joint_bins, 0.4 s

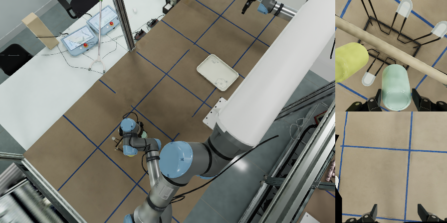R joints 84 -107 117 -89 134 8, 387 -731 252, 5 3 -100, 6 -100 -3, 88. L joints -55 -83 -113 -105 -133 -79, 387 522 150, -10 -8 -99, 54 -84 1, 66. Camera 102 594 1463, 18 -23 -96, -78 -63 0

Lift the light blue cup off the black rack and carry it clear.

128 128 128 128 128 128 254 124 129 119 139 126 133 55
